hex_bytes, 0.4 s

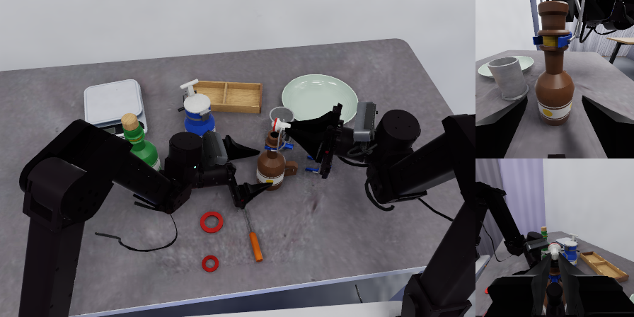R 101 526 470, -96 -6 29, 29 0 96, 13. L 48 660 472, 93 23 28, 28 1 -96, 87. Camera 717, 0 80 60, 100 0 0

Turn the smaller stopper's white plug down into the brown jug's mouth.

800800800800800800EB38178048D27FF7F87FC0BE
